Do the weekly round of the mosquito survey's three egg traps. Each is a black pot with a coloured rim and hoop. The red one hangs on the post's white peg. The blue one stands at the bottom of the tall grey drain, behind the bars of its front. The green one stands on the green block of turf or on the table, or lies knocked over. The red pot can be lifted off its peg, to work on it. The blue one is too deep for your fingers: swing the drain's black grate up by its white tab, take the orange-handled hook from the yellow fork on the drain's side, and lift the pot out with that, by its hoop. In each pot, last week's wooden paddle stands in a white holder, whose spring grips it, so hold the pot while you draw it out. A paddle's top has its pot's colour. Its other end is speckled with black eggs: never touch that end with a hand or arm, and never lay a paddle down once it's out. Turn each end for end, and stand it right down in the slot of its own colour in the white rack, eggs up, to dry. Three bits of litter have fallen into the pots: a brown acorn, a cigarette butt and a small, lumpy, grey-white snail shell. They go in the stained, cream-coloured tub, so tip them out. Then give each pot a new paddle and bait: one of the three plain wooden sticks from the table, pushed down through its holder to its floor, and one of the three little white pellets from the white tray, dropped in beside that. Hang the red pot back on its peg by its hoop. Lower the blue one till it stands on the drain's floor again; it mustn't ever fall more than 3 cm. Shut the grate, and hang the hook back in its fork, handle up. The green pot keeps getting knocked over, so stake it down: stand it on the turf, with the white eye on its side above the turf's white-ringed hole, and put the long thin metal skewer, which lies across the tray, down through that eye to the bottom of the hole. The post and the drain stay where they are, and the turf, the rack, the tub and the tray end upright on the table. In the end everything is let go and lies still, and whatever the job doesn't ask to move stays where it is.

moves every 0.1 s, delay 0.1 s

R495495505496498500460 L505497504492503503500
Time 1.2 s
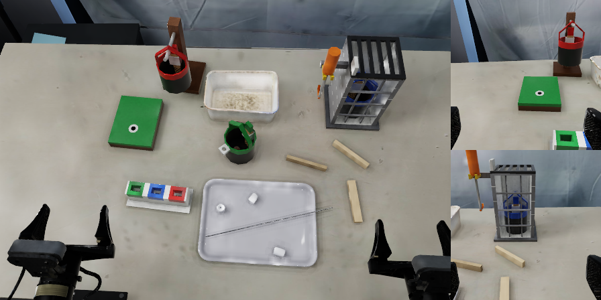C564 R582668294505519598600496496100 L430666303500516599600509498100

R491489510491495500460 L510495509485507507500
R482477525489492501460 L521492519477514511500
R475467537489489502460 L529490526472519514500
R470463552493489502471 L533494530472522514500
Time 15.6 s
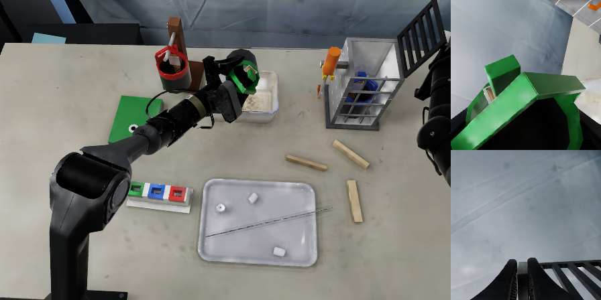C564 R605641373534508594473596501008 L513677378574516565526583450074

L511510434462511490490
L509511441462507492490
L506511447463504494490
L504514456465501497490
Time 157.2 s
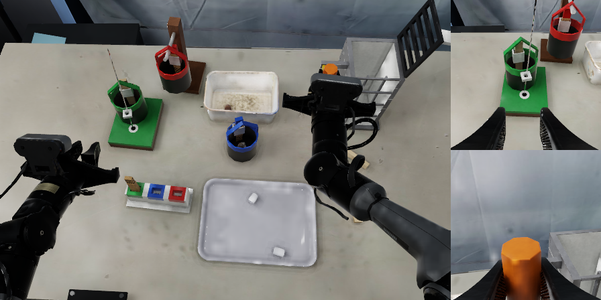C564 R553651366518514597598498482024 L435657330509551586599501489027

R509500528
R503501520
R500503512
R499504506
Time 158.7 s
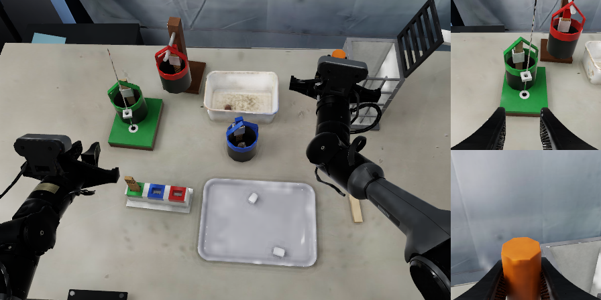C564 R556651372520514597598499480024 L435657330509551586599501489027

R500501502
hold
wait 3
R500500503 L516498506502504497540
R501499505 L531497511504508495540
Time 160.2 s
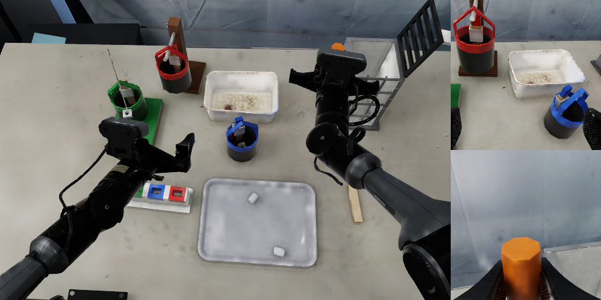C564 R556652377520515597598499480024 L474662340534545583594485469099

L557538516494499506500
L557543511494498508500
L554545506495498509500
L545542501496498509500
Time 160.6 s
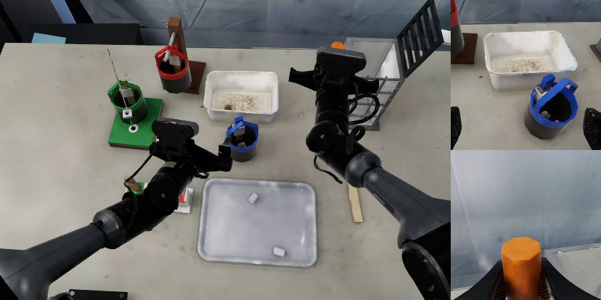C564 R556652377520515597598499480024 L491675343530552580595490470099

L538537498497498508500
L527528497499499507500
L520521497499499505500
L511512499500499503500
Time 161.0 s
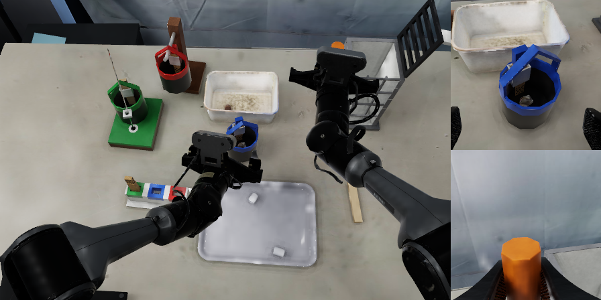C564 R556652377520515597598499480024 L503688342524558578596498472099

L506505500
L503502501
L502501501
L502501500
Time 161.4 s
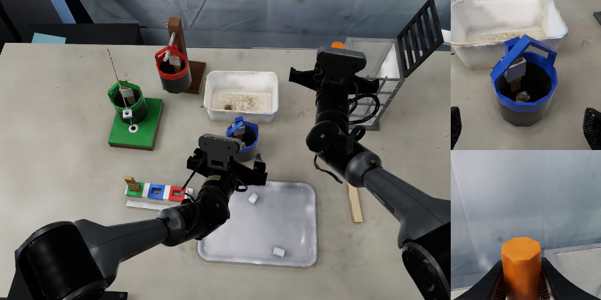C564 R556652377520515597598499480024 L504689341523558578596499473099

L502501500
L502501500
L503501500
L503502500
L502501500
L502501500
L502501500
L502501500
R500501503 L505509511
R501501507 L508517523
R501504508 L509519527
R500507508 L507518527
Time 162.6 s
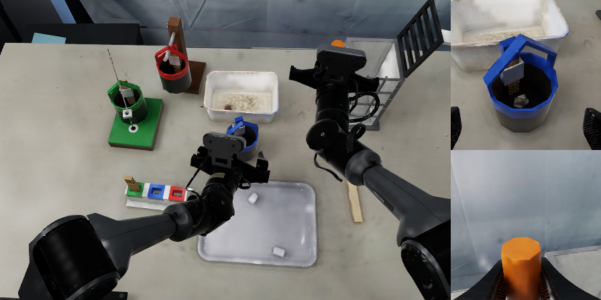C564 R556652379520514597598499480024 L506693346521558579596501473099

R500511505 L507516524
R499513502 L507515523
R500512500 L506514521
R501512499 L506513520
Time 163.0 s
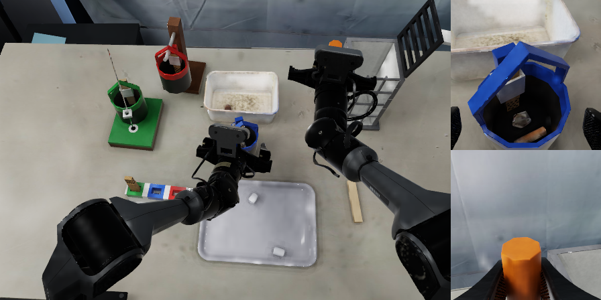C564 R556654381519515597598498481024 L508698354522558579596501473099

R502512499 L504508513
R502512498 L503504506
R502510498 L502501502500500500460
R502507498 L502501501500500500460
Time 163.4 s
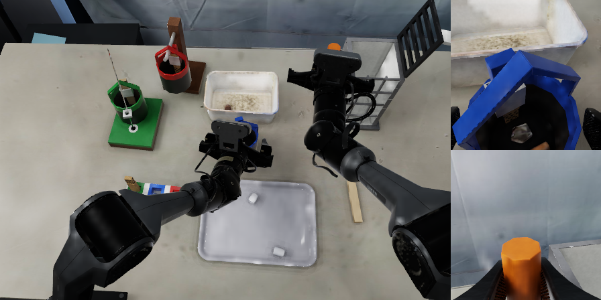C564 R556657381519515597598498481024 L509700357522558579596501473085

R502505498 L502501501500500500465
R502504498 L501501501500500500477
R502504498 L500501501500500500477
R502504498 L500501501500500500477
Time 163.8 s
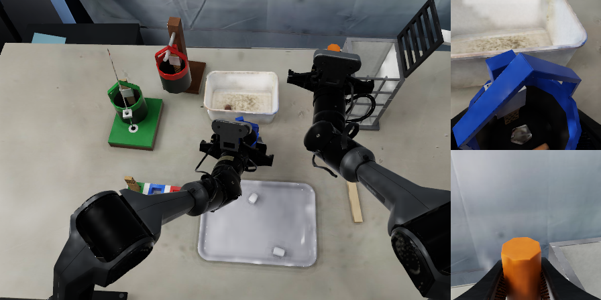C564 R556657381519515597598498481024 L509700357522558579596500473074

R502503498
R501501498
hold
hold
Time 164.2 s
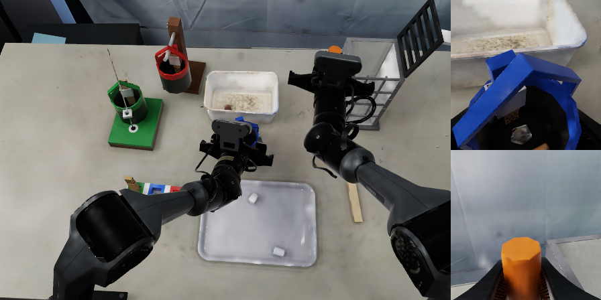C564 R557658380520515597598498480024 L509700357522558579596500473074

hold
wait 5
L499489500
L499477499
L490468499504503506490
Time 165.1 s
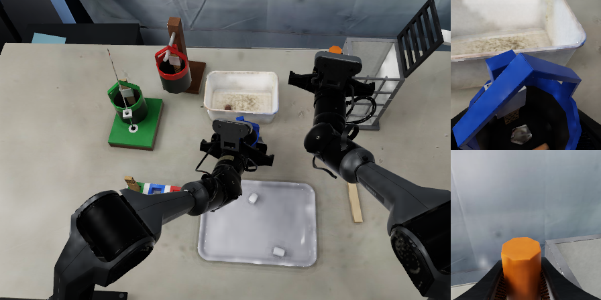C564 R557658380520515597598498480024 L509700357521559578596502472074

L481459499508505510490
L470455499516510518490
L462456499522514525490
L466459499524516525490
